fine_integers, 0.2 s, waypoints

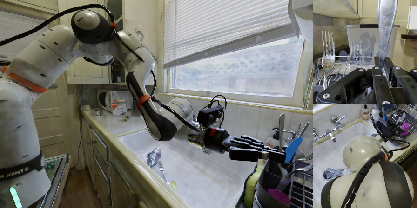R 611 -423 394, 27 -96 9, -96 -27 0, 8. Camera 240 -533 566, 44 88 -18, 90 -44 0
61139,-42318,39444,13311,-10009,14594,846

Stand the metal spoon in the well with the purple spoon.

61610,-42778,36563,13496,-10403,14276,4
